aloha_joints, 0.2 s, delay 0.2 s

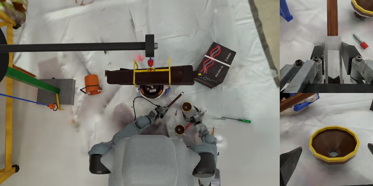R joints -87 73 38 57 10 37 -38, 295 -290 46, 83 41 -38, 45 -89 1, 101. L joints 68 -72 21 -83 -13 18 2, 296 -121 64, 42 -62 -66, -75 -65 13, 23. Camera 127 -7 1591, 19 7 -98, 1 -100 -6
[1.186, -1.263, 0.361, -1.448, -0.232, 0.315, 0.036, 0.23, -1.522, 1.280, 0.663, 0.998, 0.176, 0.651, -0.667, 1.00]

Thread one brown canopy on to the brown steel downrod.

[1.186, -1.263, 0.361, -1.448, -0.232, 0.315, 0.036, 0.00, -1.493, 1.288, 0.653, 0.978, 0.159, 0.643, -0.656, 1.00]
